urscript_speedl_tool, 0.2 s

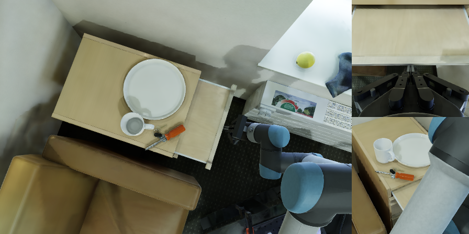R 212 1325 105, -50 85 16, 32 1 95, 1. Camera 1310, -1 99 12, 100 1 0

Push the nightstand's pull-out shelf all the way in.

speedl(in_tool([0.144, 0.000, 0.093, 0.00, 0.00, 0.00]), a=5)
rq_move(254)
